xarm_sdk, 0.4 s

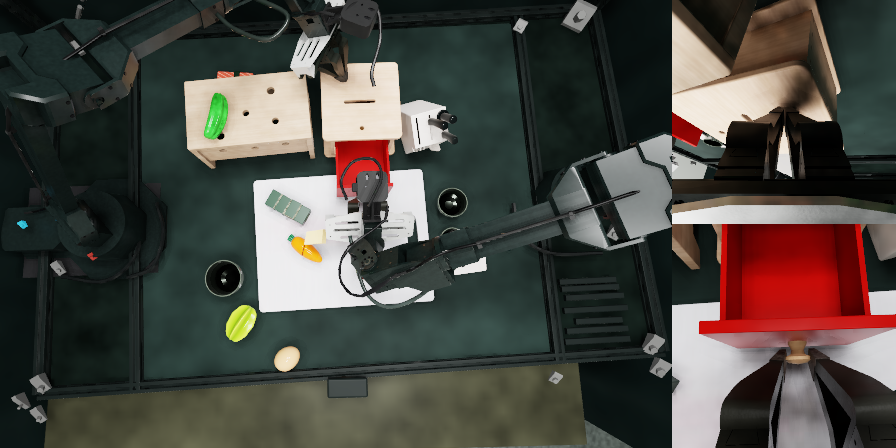R 16 -45 46, 68 -2 -74, -3 -100 0, 18. L 243 -15 109, -33 -44 -83, 89 -43 -13, 0. Camera -120 19 734, 14 -1 -99, -6 -100 0
right.set_servo_cartesian([16.3, -45.0, 45.9, 179.7, -42.5, -1.4])
right.set_gripper_position(278)
left.set_servo_cartesian([242.8, -15.0, 109.2, -171.4, 32.6, 69.0])
left.set_gripper_position(0)

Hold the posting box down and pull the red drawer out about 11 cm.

right.set_servo_cartesian([-2.5, -43.5, 46.1, 180.1, -42.2, -1.8])
right.set_gripper_position(0)
left.set_servo_cartesian([240.8, -12.3, 97.7, -170.4, 31.3, 69.0])
